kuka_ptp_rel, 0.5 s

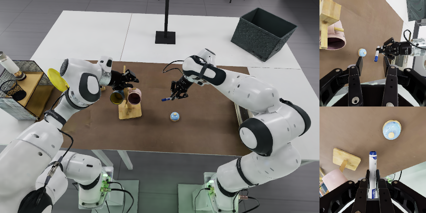R joints 13 -1 10 -121 37 114 57, 439 -68 196, -22 49 -85, -78 -61 -15, 14. L joints -10 -46 -12 -147 -51 131 -13, 394 147 367, 41 -60 -68, 17 -69 71, 45. Camera -183 -1 1040, 55 1 -84, 4 -100 2

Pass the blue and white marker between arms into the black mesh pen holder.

R: PTP_REL {A1 4.06, A2 -4.55, A3 5.19, A4 -2.51, A5 12.42, A6 11.18, A7 23.73}
R: GRIP(0.0)
L: PTP_REL {A1 -0.83, A2 1.36, A3 -2.31, A4 -1.15, A5 -2.50, A6 3.24, A7 0.66}
L: GRIP(45.0)
